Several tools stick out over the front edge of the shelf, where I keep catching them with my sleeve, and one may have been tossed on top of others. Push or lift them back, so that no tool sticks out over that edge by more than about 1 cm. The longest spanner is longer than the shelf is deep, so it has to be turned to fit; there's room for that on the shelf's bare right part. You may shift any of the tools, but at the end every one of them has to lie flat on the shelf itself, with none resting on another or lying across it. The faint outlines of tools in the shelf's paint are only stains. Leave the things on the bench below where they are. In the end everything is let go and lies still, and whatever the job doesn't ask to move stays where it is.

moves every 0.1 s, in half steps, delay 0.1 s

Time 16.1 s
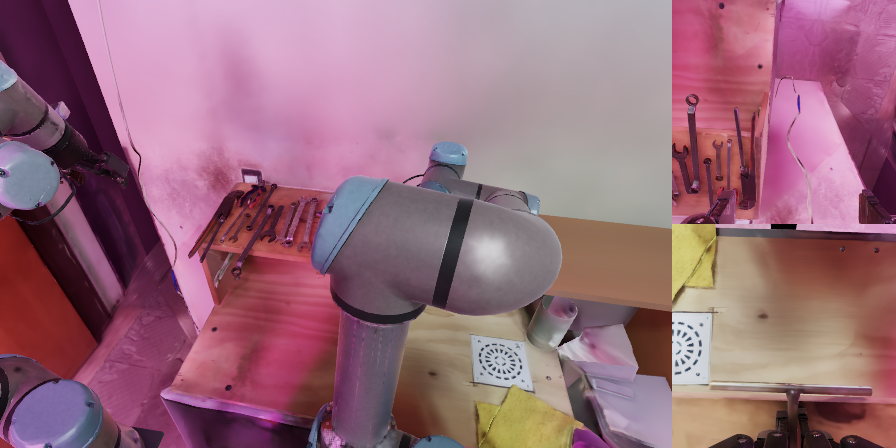C539 R560682435500600496401500516008 L384613424504588548401499511088

R503508534
R501508526
R501506520
R500504514500500500514
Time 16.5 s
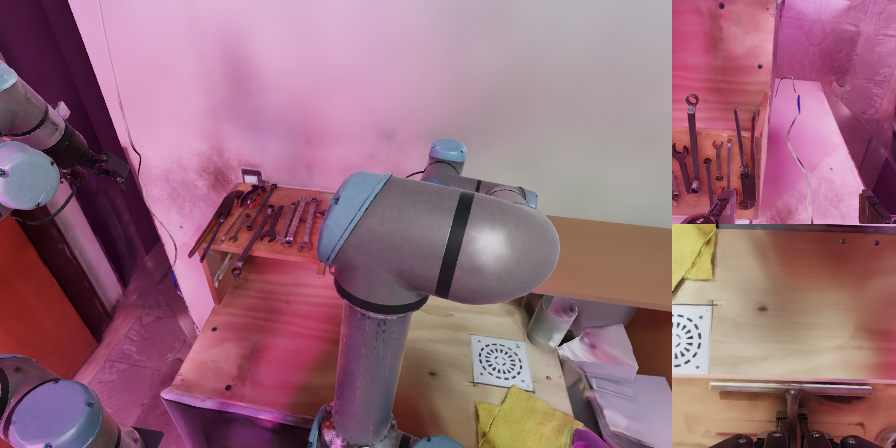C539 R560682439500600496401500516008 L384613424504588548401499511088

R499500508500500500508
R499468506500500500508
R499436504500500500508
R498430502500500500514
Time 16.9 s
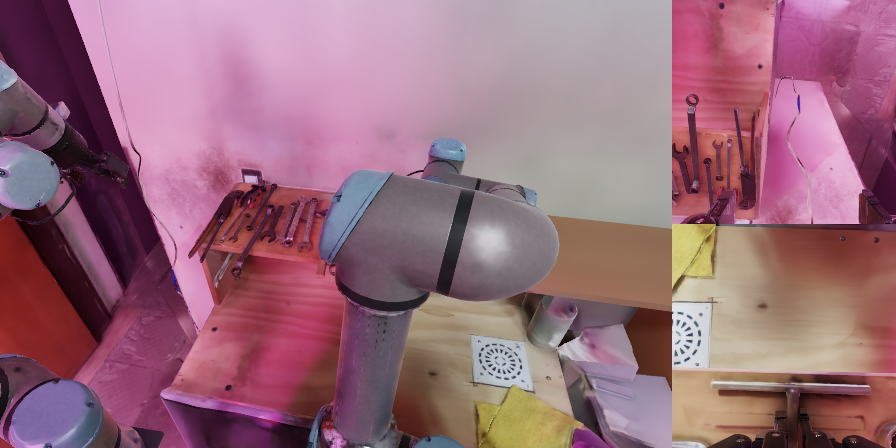C539 R560682440500600496401500516015 L384613424504588548401499511088

R498432500502500500505
R498452500502500500508
R498470500500500500508
R498482500500500500505
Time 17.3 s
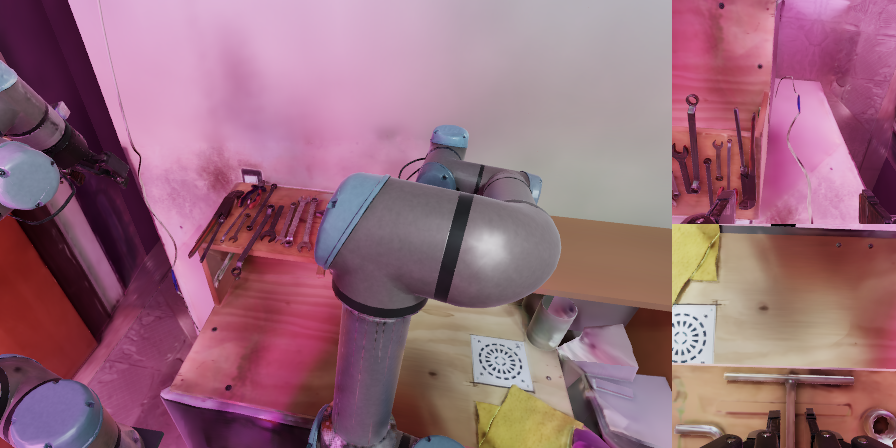C539 R560674440500600496401500516022 L384613424504588548401499511088

R498490500
R498494500
R500496500
hold
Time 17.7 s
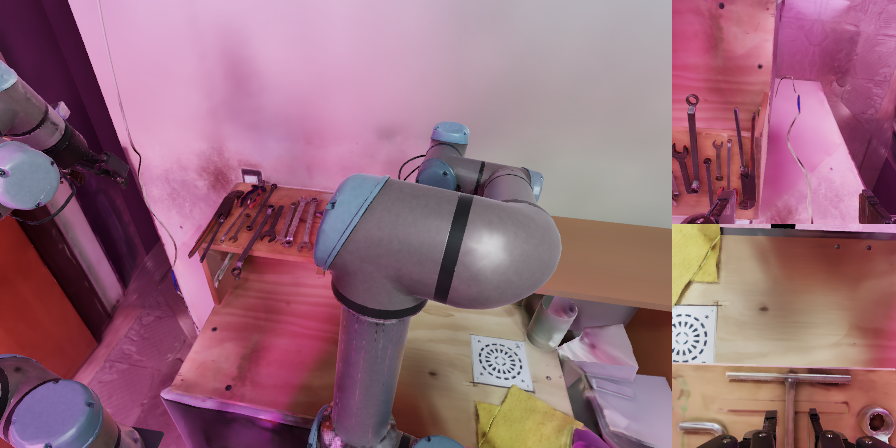C539 R560673440500600496401500516024 L384613424504588548401499511088

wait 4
R490498513
R463494551
R421490603502498500500
R368490657504498499500
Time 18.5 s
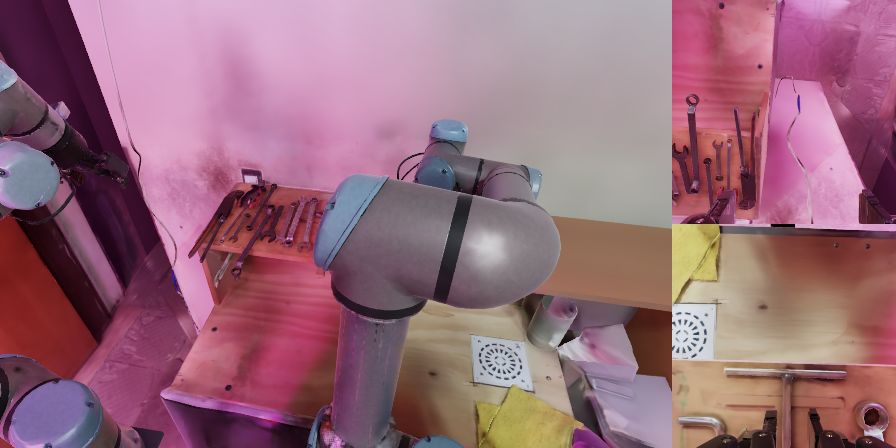C539 R559672442500600496401500516024 L384613424504588548401499511088

R312492695504496499500
R336496659
R304502662504496499500
R286508650
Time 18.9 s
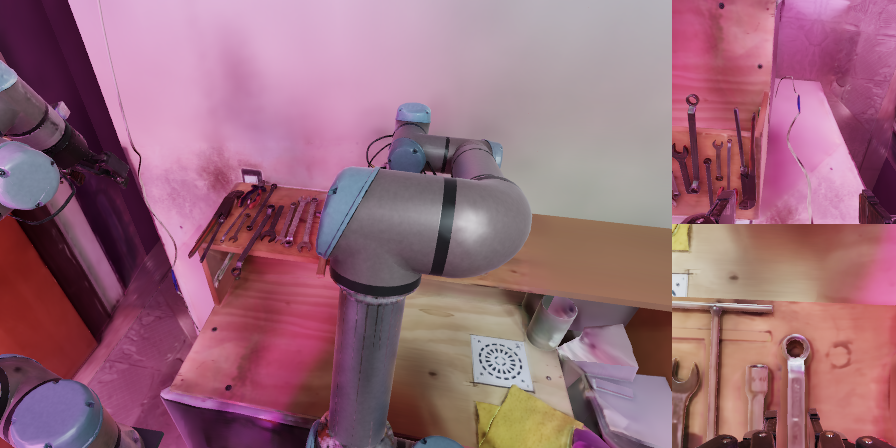C539 R541670462500600498401500515024 L384613424504588548401499511088

R326510614
R324514600502498502500
R359514574
R398512550
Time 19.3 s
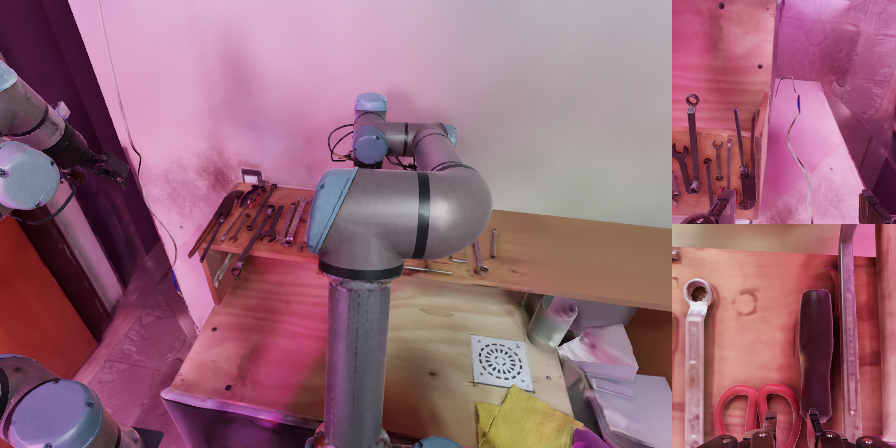C539 R519671478500600499401500514024 L384613424504588548401499511088

R436510531
R464508517
R481506509
R490506503
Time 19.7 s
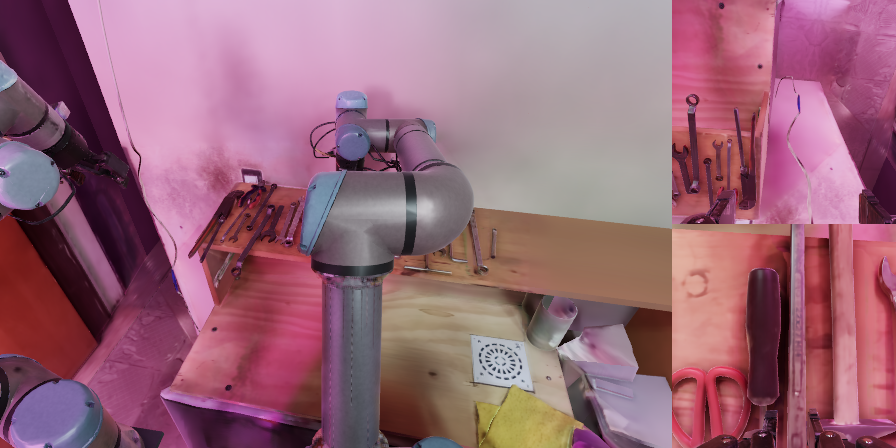C539 R509672482500600500401500514024 L384613424504588548401499511088

R496504501
hold
hold
hold
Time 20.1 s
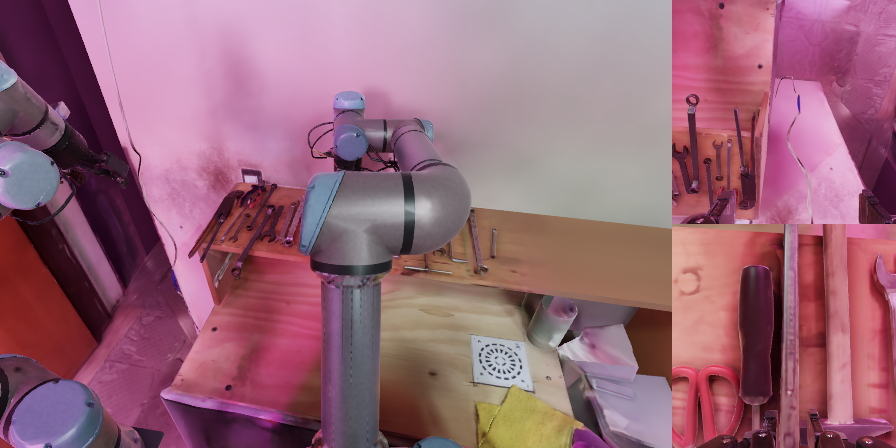C539 R508672483500600500401500514024 L384613424504588548401499511088

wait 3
R503510504
R501520508502498500500
R499522510
R497528508
R495532507
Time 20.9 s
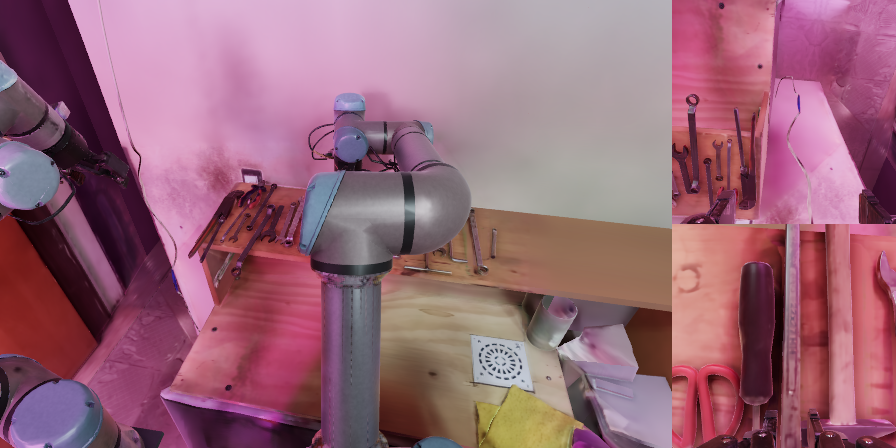C539 R508674483500600500401500513024 L384613424504588548401499511088

R490528501
R484524498
R482518484
R484514474
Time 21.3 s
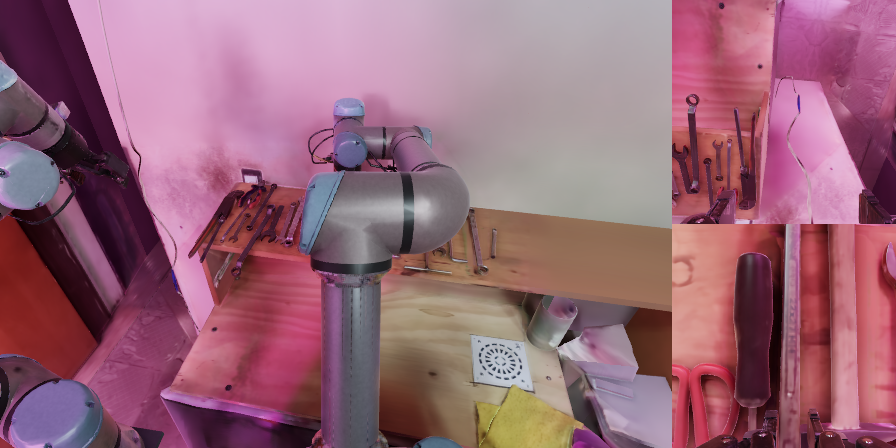C539 R508677483500600500401500513024 L384613424504588548401499511088

R485510464
R488504457
R489502465
R491504465
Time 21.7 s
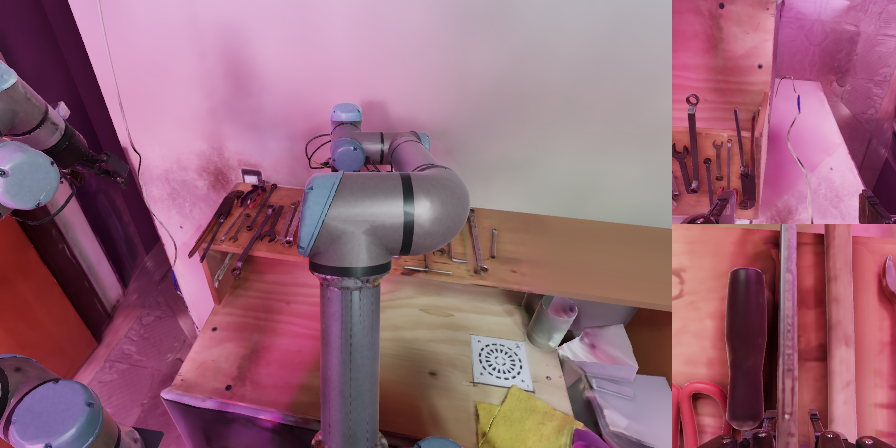C539 R506679480500600500401500513025 L384613424504588548401499511088

R491504463
R490504459
R490504457
R491504465
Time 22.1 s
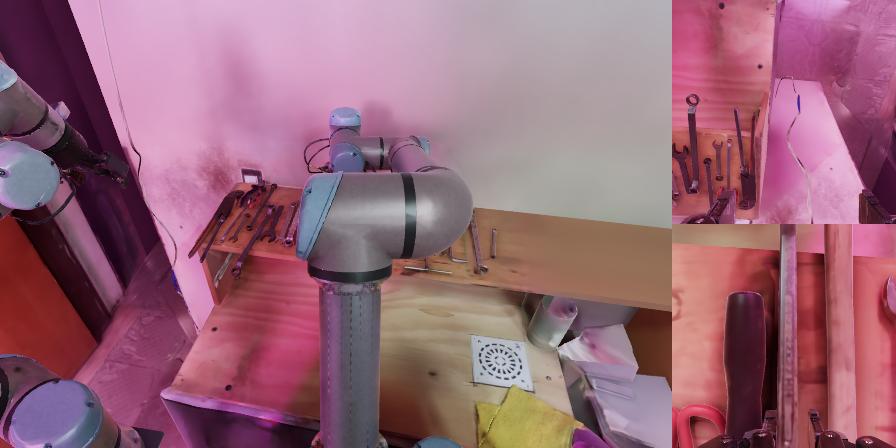C539 R506679475500600500401500513025 L384613424504588548401499511088

R492504473
R494500483
R495498491
R495496495500500500476
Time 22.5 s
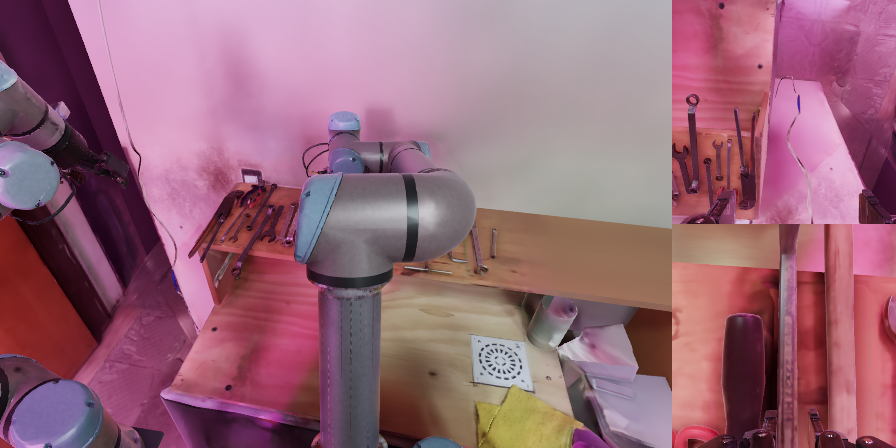C539 R505680471500600500401500513025 L384613424504588548401499511088

R496496499500500500476
R496494499500500500476
R496494499
R494464499500500500483
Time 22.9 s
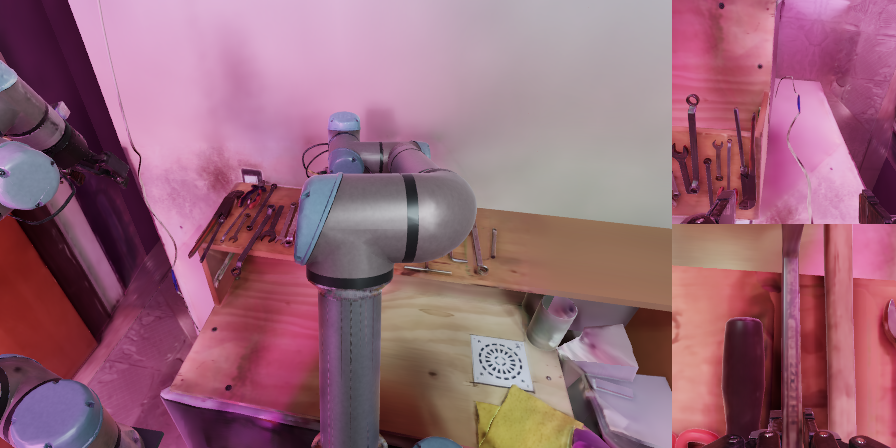C539 R505680471500600500401500513017 L384613424504588548401499511088

R494436497500500500485
R496414484502500500485
R498404472502500500485
R501402460
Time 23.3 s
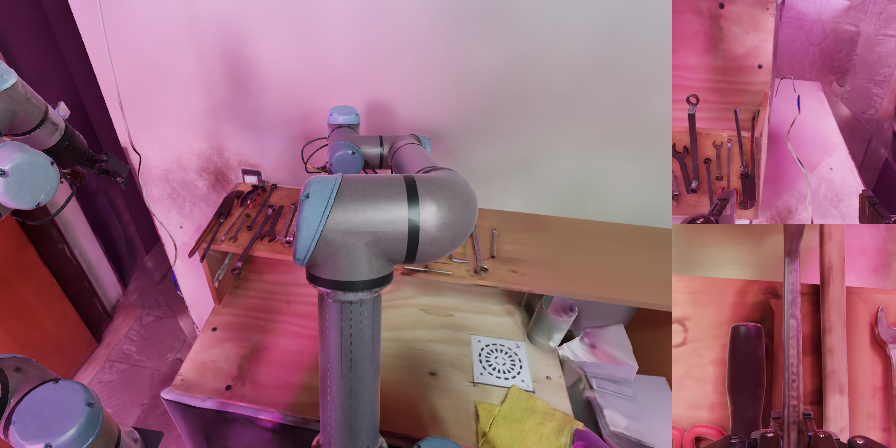C539 R505675470500600499401500513016 L384613424504588548401499511088

R502402451
R501424462
R500448474
R500470484
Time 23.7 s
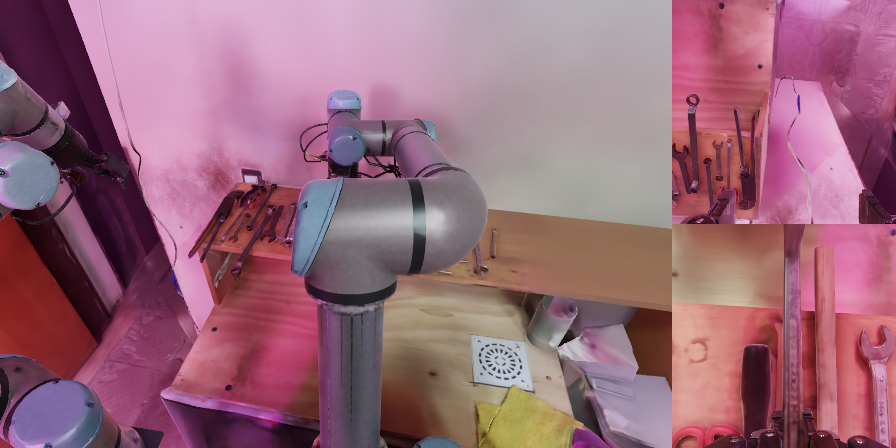C539 R505664465500600500401500513016 L384613424504588548401499511088

R501484492
R500492498
hold
hold
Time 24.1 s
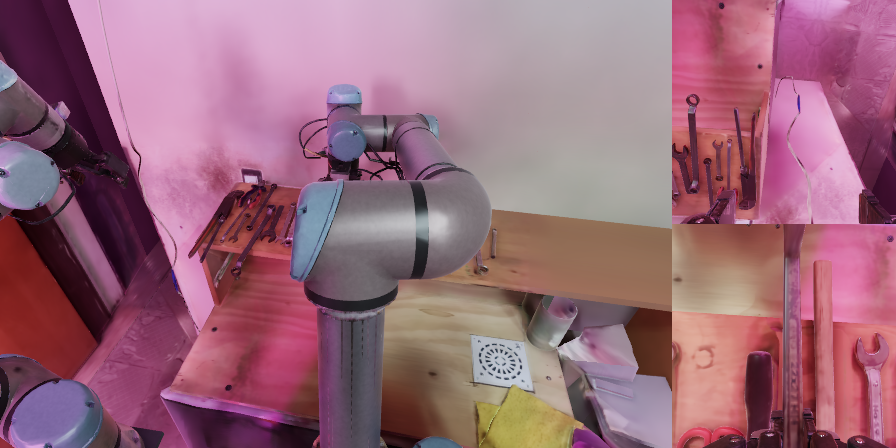C539 R505660463500600500401500513016 L384613424504588548401499511088

R501504504
R499504504
R503504506
R511504507500496500490
R524504511500494500490
R542504514500490500490
R561506518500486500490
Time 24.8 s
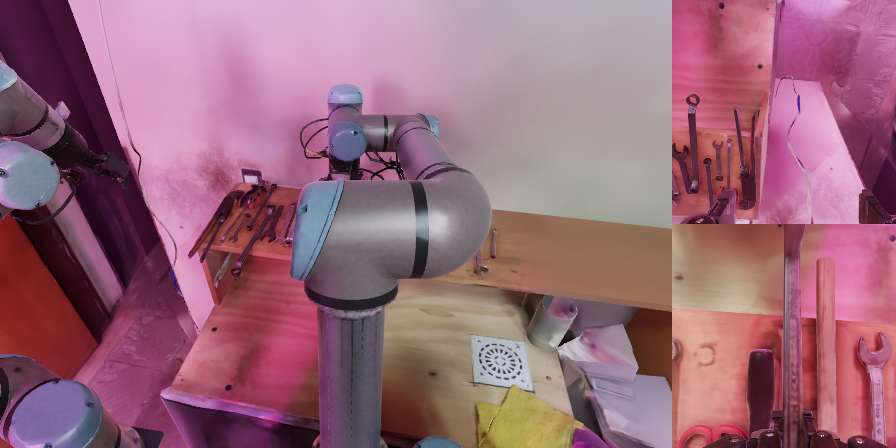C539 R506661464500600500401500512016 L384613424504588548401499511088

R580506522500480500490
R596508523500476500490
R615508527500472500490
R631510527500468500490
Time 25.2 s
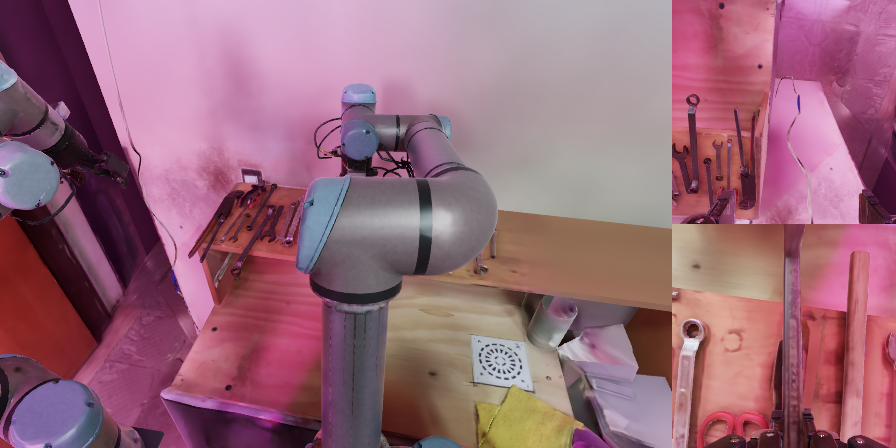C539 R515661466500600500400500504016 L384613424504588548401499511088

R647512527500464500490
R661512525500462500490
R674514521500458500490
R688514515500456500490
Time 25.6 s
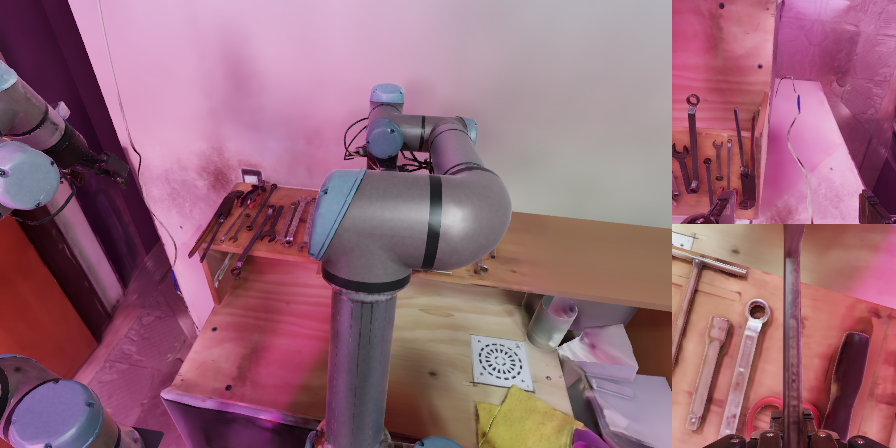C539 R532663469500600500401500490016 L384613424504588548401499511088

R697514508500454500490
R706516501500452500490
R713516493500450500490
R718516485500450500490
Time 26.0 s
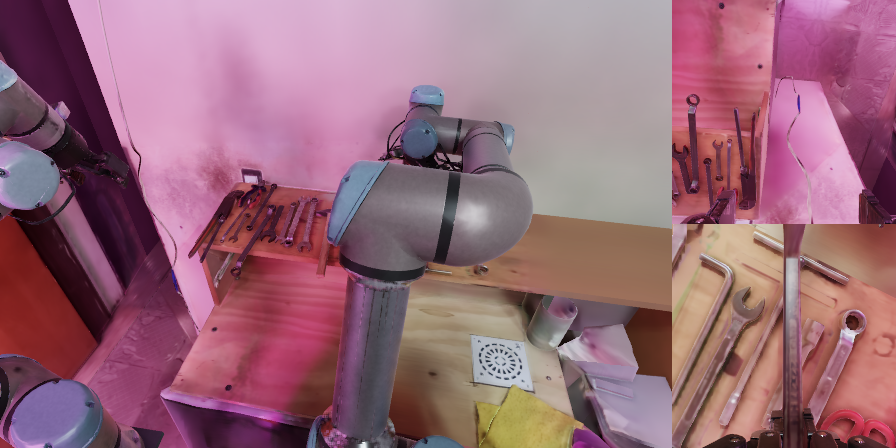C539 R555664471500600500404500471016 L384613424504588548401499511088

R723516474500448500490
R723516466500448500490
R724518456500448500490
R723518446500448500490
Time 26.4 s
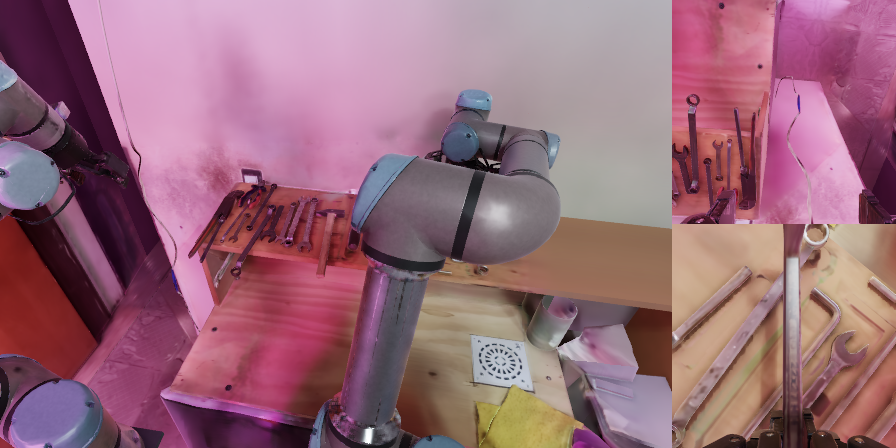C539 R581666469500600500413500451016 L384613424504588548401499511088

R720518438500448500490
R714518429500448500490
R708516424500450500490
R699516417500452500490
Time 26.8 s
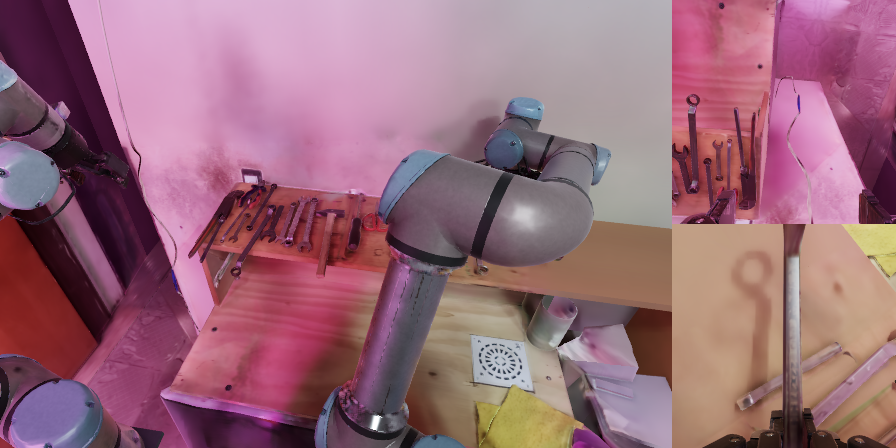C539 R608668462500600500426500433016 L384613424504588548401499511088

R690516412500452500490
R679516409500454500490
R667514409500456500490
R655514408500460500490
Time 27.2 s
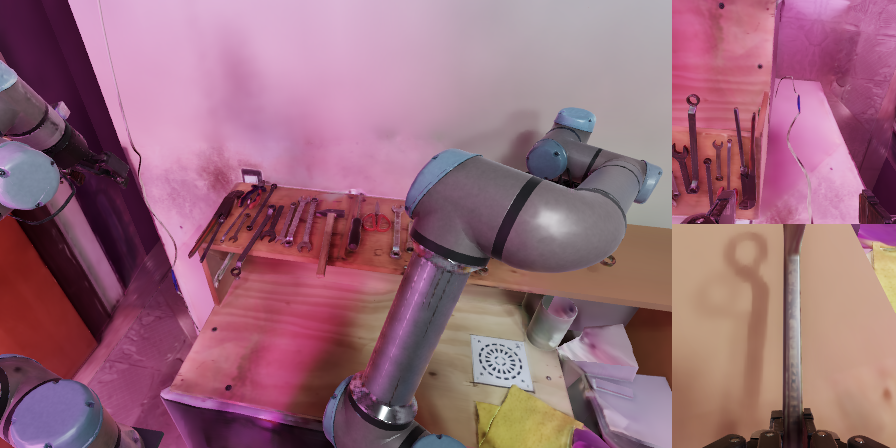C539 R631670452500600500441500420016 L384613424504588548401499511088

R641512410500464500490
R626512414500466500490
R610512421500470500490
R595510429500474500490
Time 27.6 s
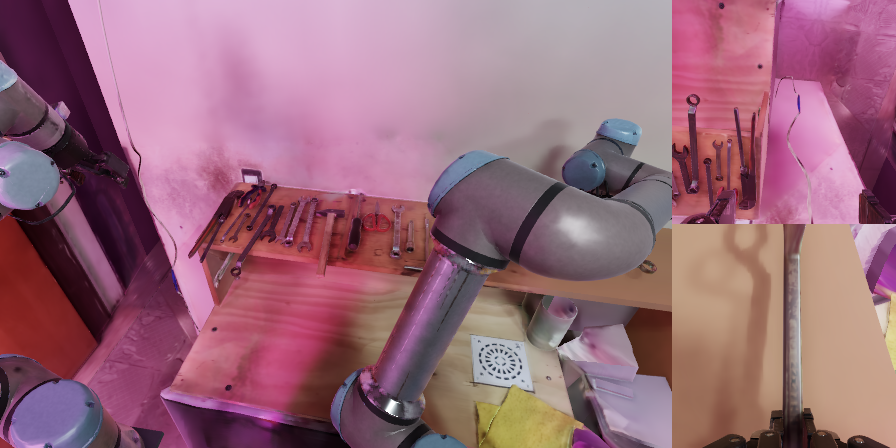C539 R648671441500600500454500411016 L384613424504588548401499511088

R579508439500478500490
R562506451500482500490
R544504466500488500490
R527504478500492500490
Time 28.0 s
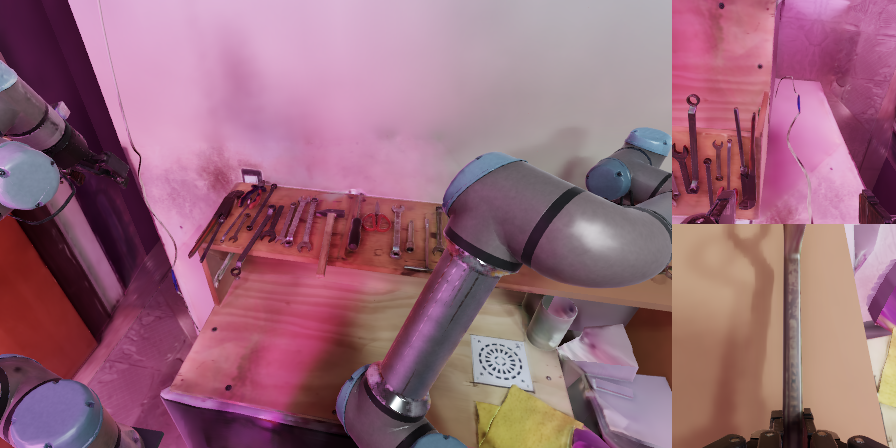C539 R658672434500600500463500407016 L384613424504588548401499511088

R517502488
R509502493
R505502495
R504502497
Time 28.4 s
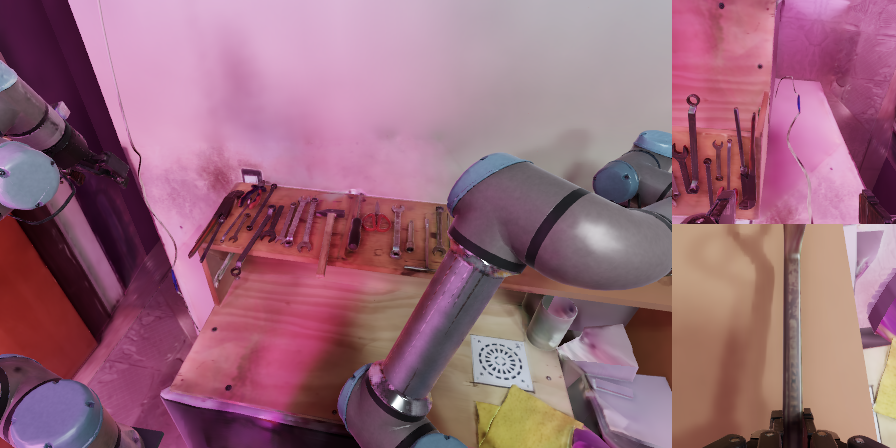C539 R661673432500600500466500406016 L384613424504588548401499511088

R502500498
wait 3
R498512500
R498524500
R498536500
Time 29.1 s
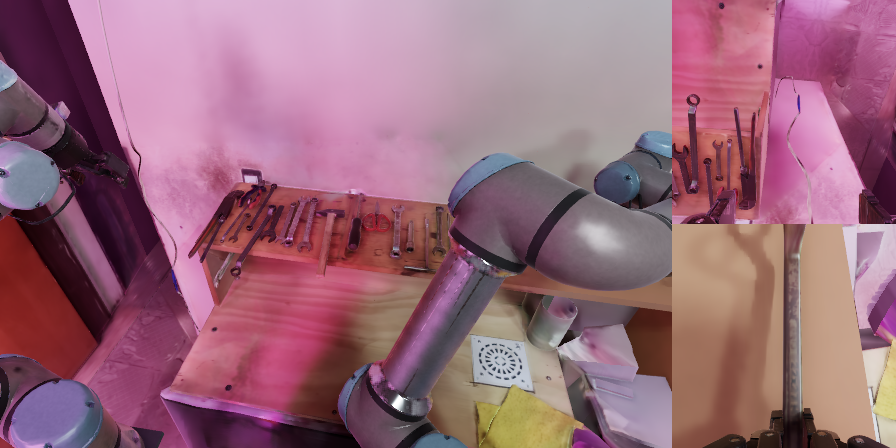C539 R661673431500600500466500406016 L384613424504588548401499511088

R498534500
R498530500
R498526500
R498520500
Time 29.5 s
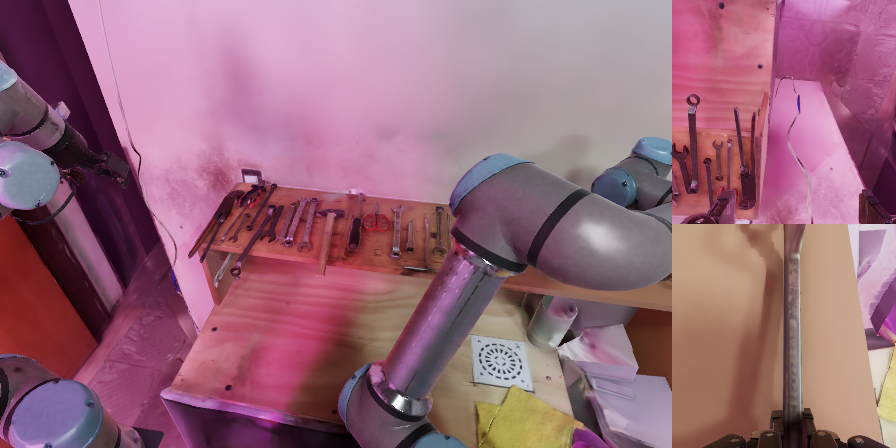C539 R661676432500600501466500406016 L384613424504588548401499511088

R498516500
R498510500498500500514
R498506500498500500512
R498470500498500500512
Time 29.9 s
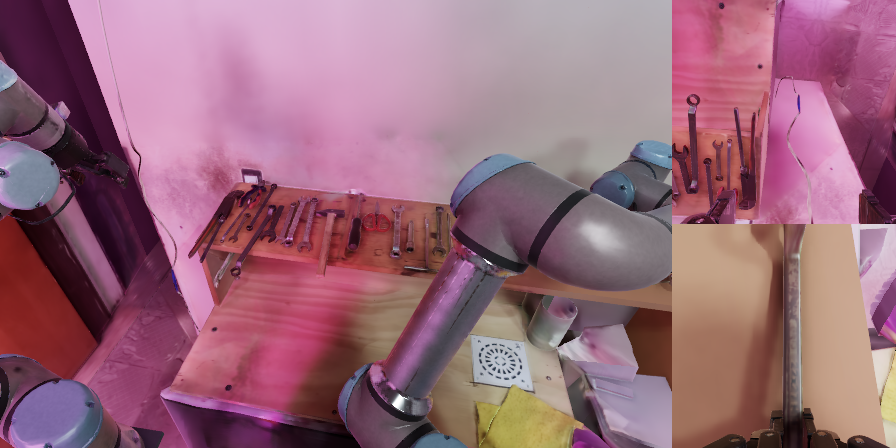C539 R661678431500600500466500406016 L384613424504588548401499511088

R498432500500500500512
R480396474516500498540
R463370447531500494540
R447358422548500494540
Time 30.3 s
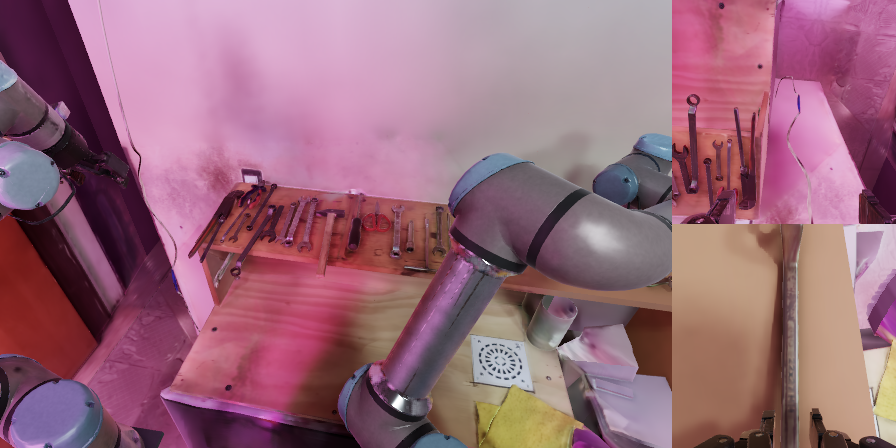C539 R661672431500600501466501406028 L384613424504588548401499511088

R437356404557500492540
R447388422546500494540
R445388419547500492539
R442384415549500491525
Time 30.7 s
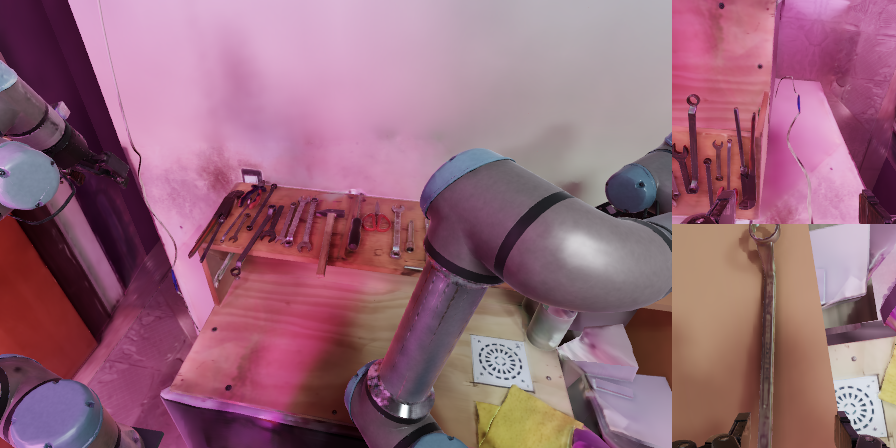C539 R655656421503598522466521408066 L384613424504588548401499511088

R439372405555500491520
R434362398561500490517
R447392420547500492507
R463426447533500493500
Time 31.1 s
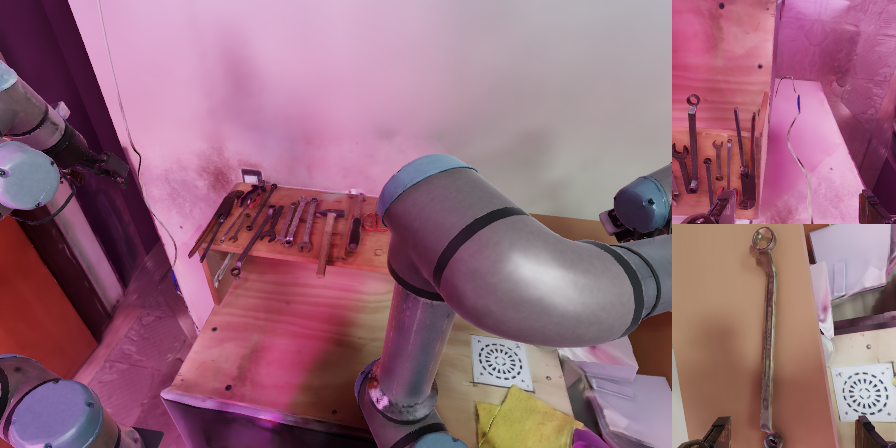C539 R648641410506590542467542415088 L384613424504588548401499511088

R476458471520500497500
R486480486510500499500
R493490493
R496496497
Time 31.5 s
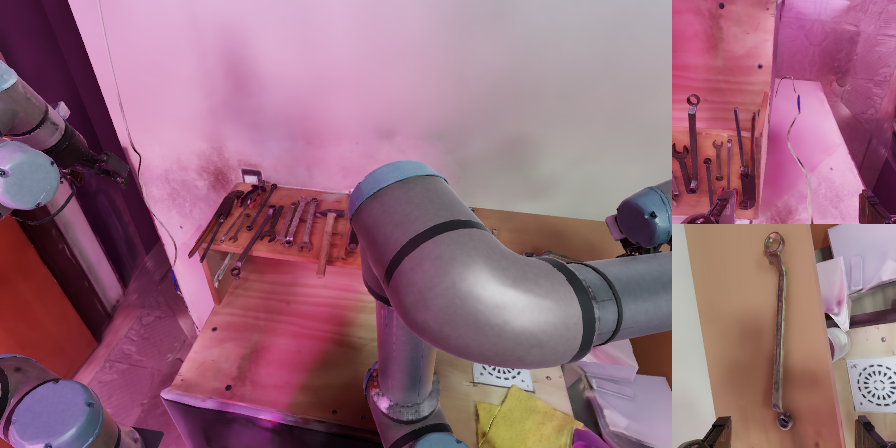C539 R644634405508585552468551421088 L384613424504588548401499511088

hold
hold
hold
hold
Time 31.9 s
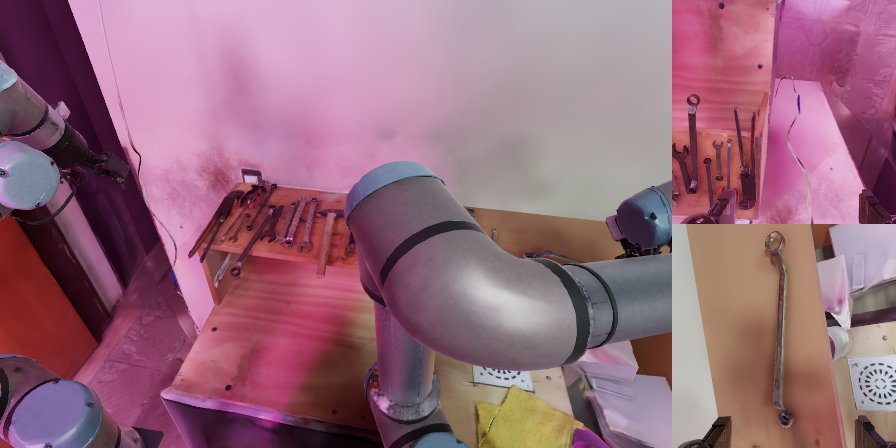C539 R644633404508585553468552421088 L384613424504588548401499511088

hold
L509502507
L535510523494500499500
L579522548487502496500
L633538575479502493500
L690558595473504492500
L744584606465504493500
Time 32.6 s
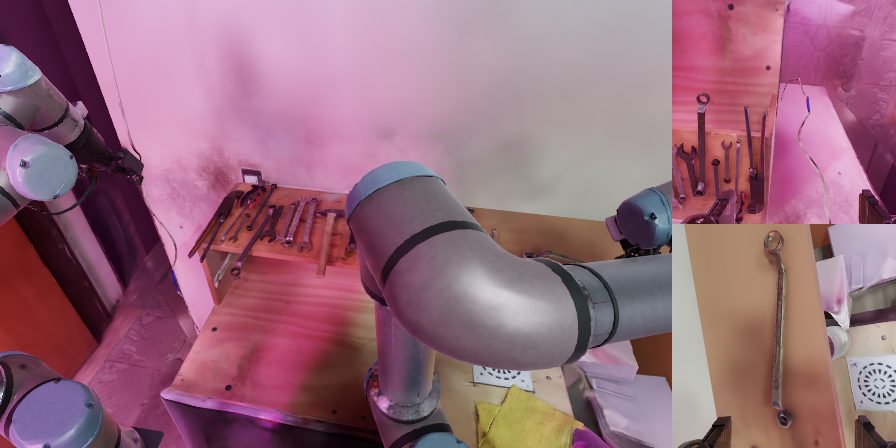C539 R644634405507585552467552421088 L392615429506590544401501511088

L703572584471504494500
L736596577467502496500
L767622565464502499500
L718602547472500500500
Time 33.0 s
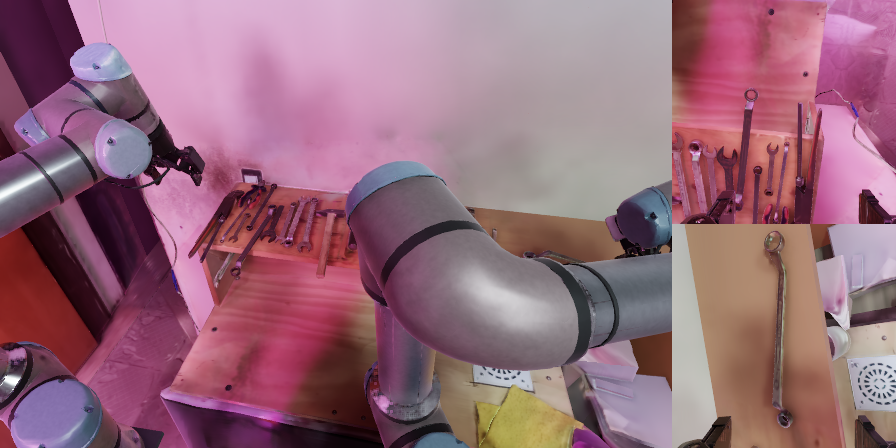C539 R644634405508585552467552421088 L418625441509595531401505512088

L753630535468500502500
L686598519476500503500
L719626505473500506500
L739650490471498508500
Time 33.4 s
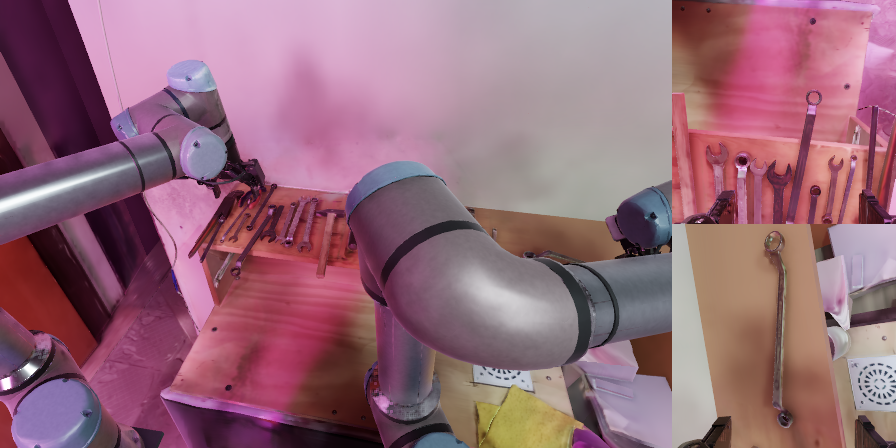C539 R644634405508585552467552421088 L446638446508598519401506512088

L696626486477498507500
L704642472477498509500
L693642462479498511500
L678638456479498511500
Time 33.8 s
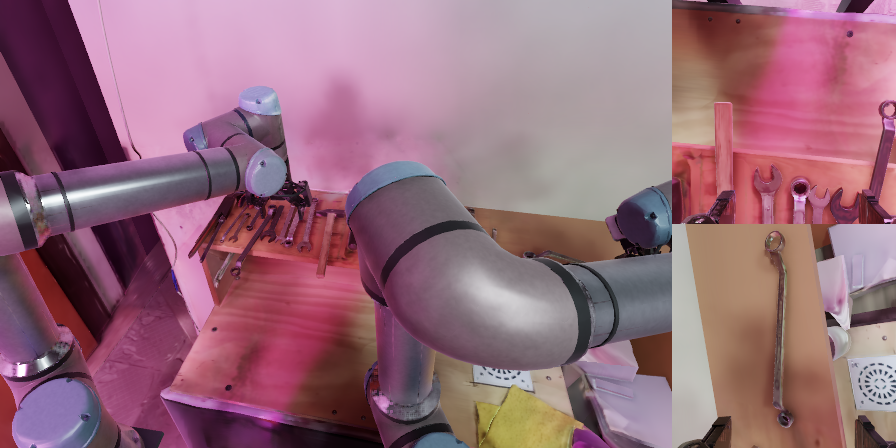C539 R644633405508585552468552421088 L471655444505600508401504511088

L644614458483498510500
L597580469489498508500
L558548480495500505500
L531526490
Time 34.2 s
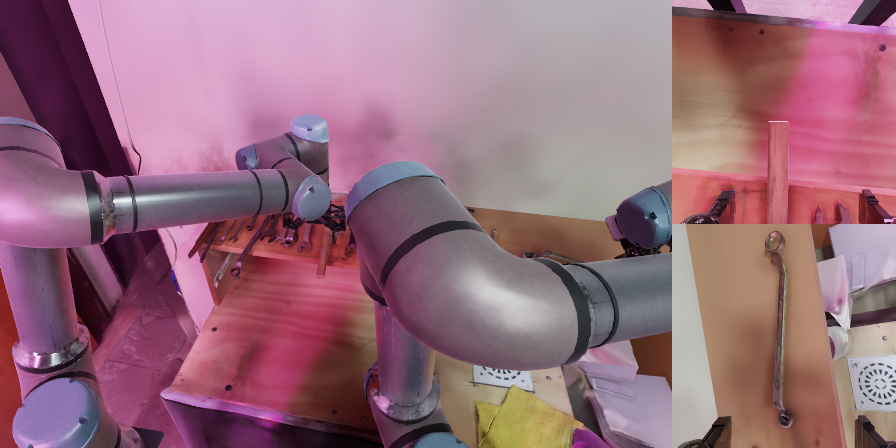C539 R644633405508585552468552421088 L489669440500600501400500510088

L516512496
L508506499
L506502499
hold
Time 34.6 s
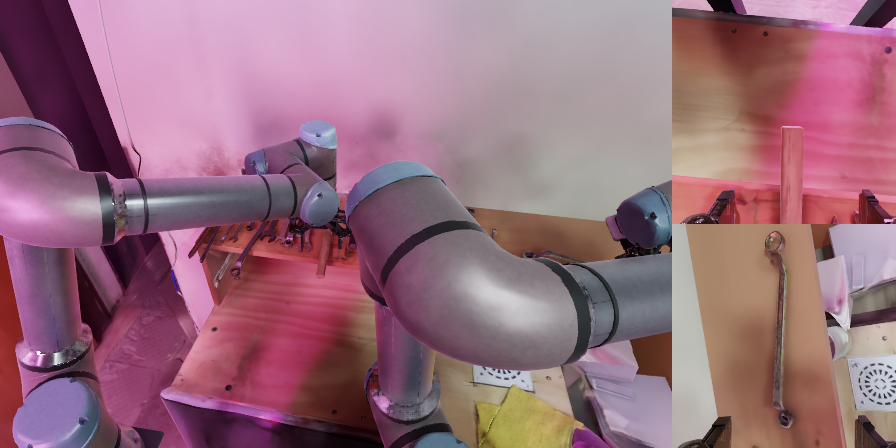C539 R644633405508585552468552421088 L492671439500600500400500510088

hold
hold
hold
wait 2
L498512498500498500460
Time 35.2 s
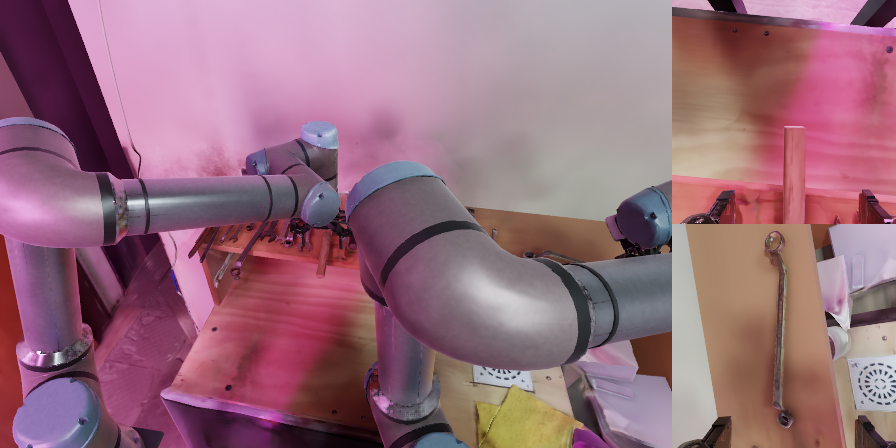C539 R644633405508585552468552421088 L492671439500600500400500510088

L497524496500498500460
L497536492500500500460
L497544490
L499548490498500500460
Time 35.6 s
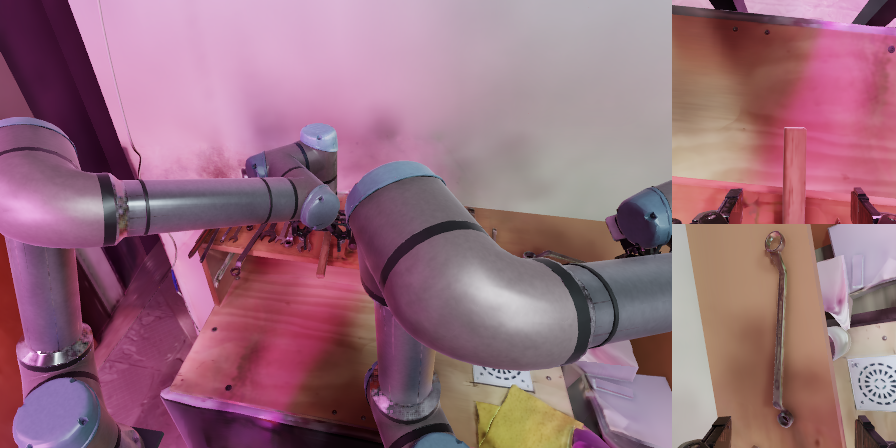C539 R644633405508585552468552421088 L492673438500600500400500509072

L499550490498500500472
L498550488498500500486
L499540490500500500489
L499538492500500500494
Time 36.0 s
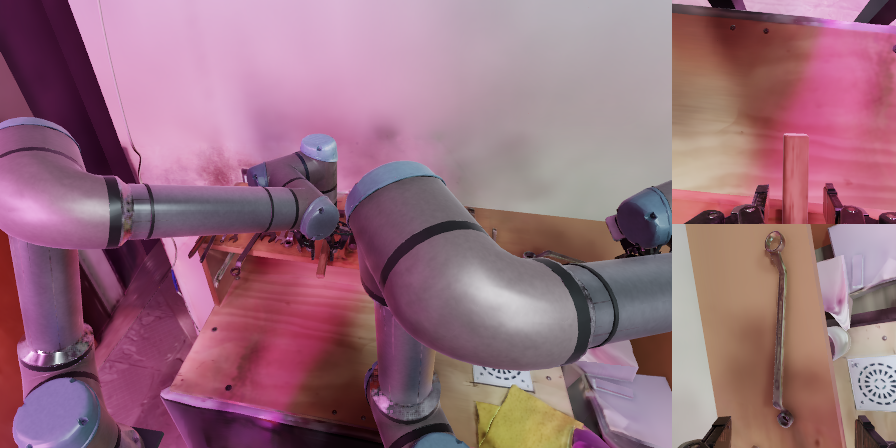C539 R644633405508585552468552421088 L492678437500600500400500510040

L499536494
L497530496
L498524498
L498516498500500500463
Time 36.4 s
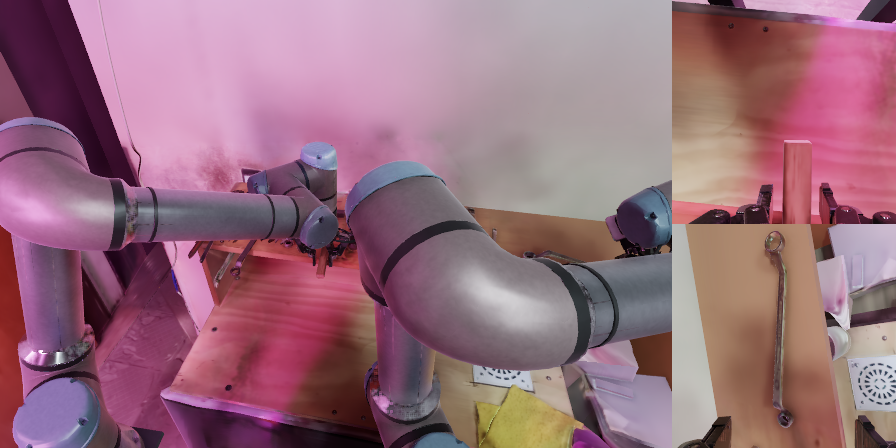C539 R644633405508585552468552421088 L492682437500600500400500510037

L498508498500500500464
L498502498500500500464
L500500498
L500490500496500501473
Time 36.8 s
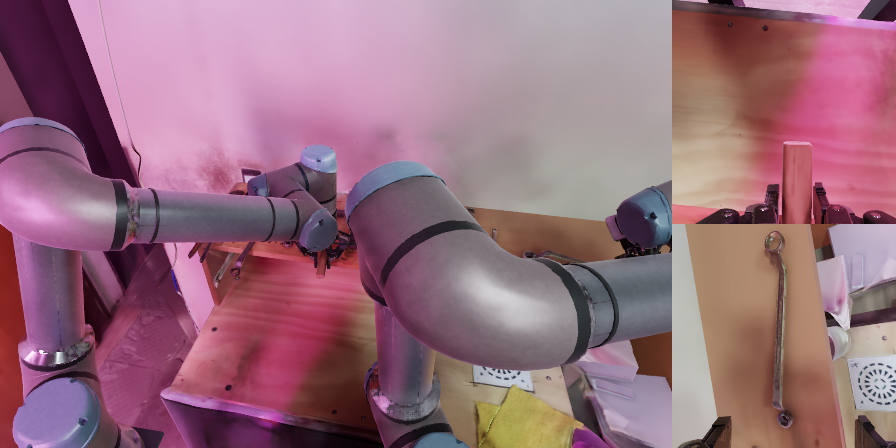C539 R644633405508585552467552421088 L492684437500600500400500510025

L500482502494500501478
L502482514494502501478
L501488526496502501478
L503494538
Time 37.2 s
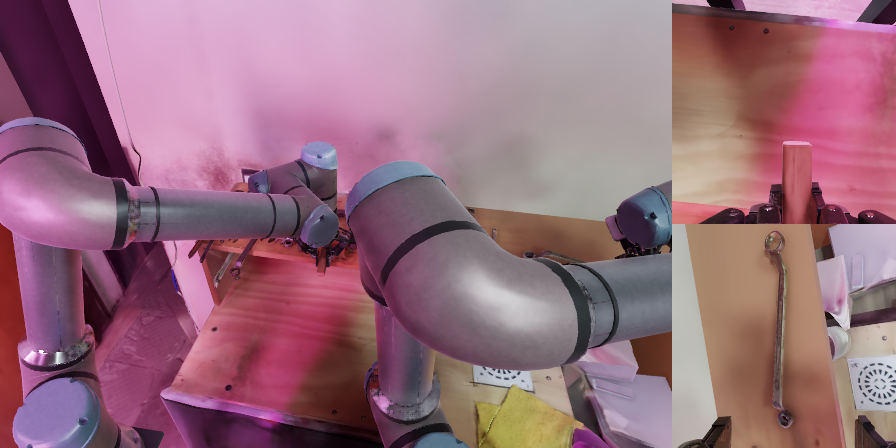C539 R644633405508585552467552421088 L492682437500600499400500510022

L506498544498504500490
L506500546
L505500540
L505502540500504500490
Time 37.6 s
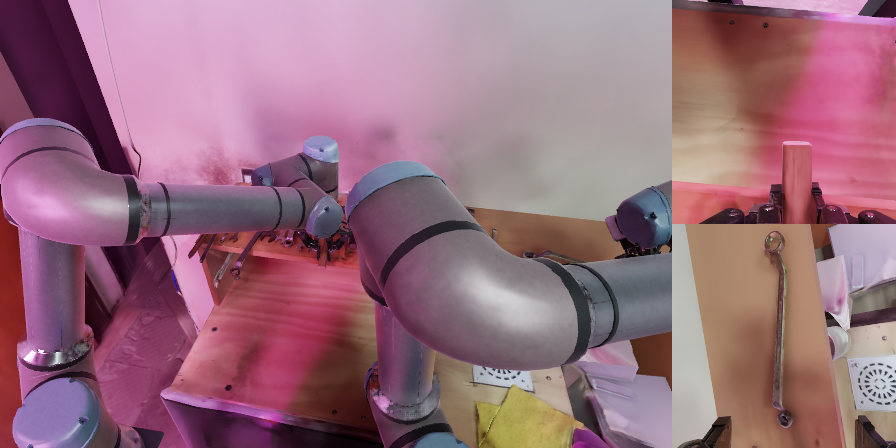C539 R644633405508585552467552421088 L493681442500600498401500511022

L504502542
L504502544500504500490
L504502546500506502490
L504502548
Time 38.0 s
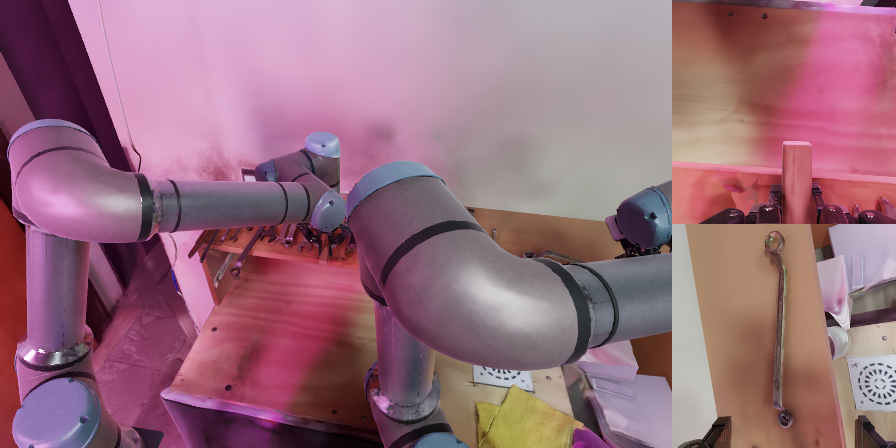C539 R644633405508585552467552421088 L494682447500600498401500512022

L504502542
L503504538
L503508534
L501508526
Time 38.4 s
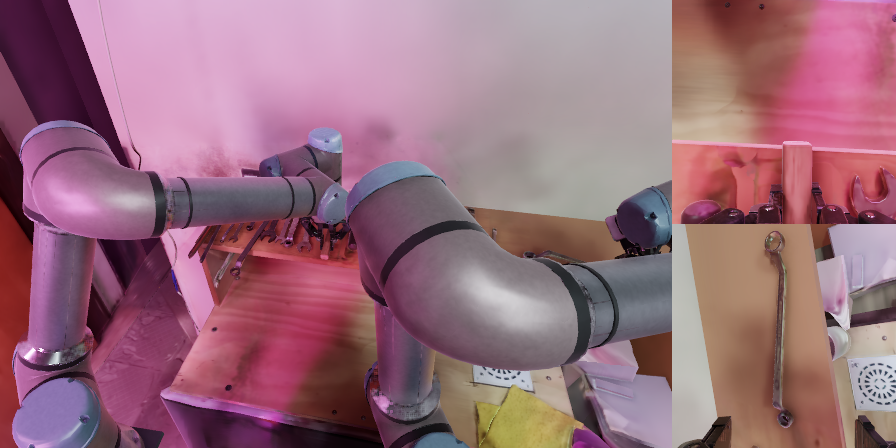C539 R644633405508585552467552421088 L495682452500600498401500514022

L500508518
L500506512
L499504506500500500514
L499502504500500500508
